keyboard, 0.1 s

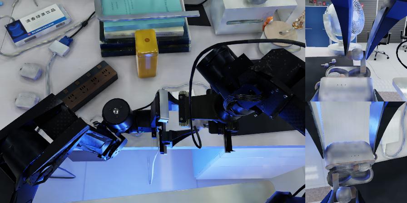R 158 537 225, -2 98 20, -2 -20 98, 24. L 115 583 236, 99 -11 2, 2 -2 -100, 59. Camera 688, 2 90 44, 100 -3 0

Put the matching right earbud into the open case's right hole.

R> a1 f2 x7 L> x41
